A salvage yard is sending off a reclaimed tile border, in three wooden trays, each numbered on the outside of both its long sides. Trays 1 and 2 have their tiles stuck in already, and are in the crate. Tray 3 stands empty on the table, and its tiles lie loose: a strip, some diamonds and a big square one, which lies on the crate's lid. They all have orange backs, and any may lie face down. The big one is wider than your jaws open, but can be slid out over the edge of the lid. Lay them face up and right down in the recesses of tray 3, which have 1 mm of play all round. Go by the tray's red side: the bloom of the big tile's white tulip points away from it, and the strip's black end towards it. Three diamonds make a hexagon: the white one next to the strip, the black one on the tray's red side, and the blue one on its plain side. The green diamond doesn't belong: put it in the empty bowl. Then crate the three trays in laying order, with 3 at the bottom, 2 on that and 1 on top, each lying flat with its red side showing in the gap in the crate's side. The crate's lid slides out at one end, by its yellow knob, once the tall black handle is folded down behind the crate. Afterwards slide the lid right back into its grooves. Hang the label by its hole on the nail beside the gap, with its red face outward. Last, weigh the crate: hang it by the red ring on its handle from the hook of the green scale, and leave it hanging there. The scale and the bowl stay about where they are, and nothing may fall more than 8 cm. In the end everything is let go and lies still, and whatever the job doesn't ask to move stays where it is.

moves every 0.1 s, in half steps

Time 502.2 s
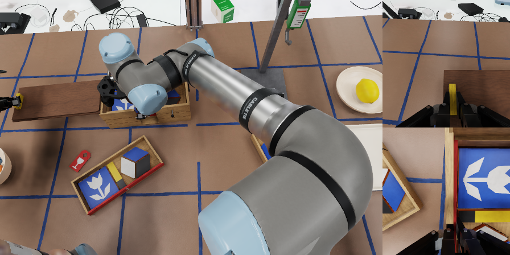C565 R452686352500600500491500600007 L348668359494577563600500510012

R500522500
R500520500
R500518500
R500518500
R500516500
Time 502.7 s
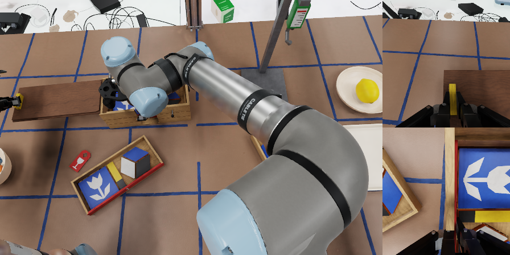C565 R452689352500600500491500600007 L348668359494577563600500510012

R502514499
R502512499
R502510499
R500510500
R500510500
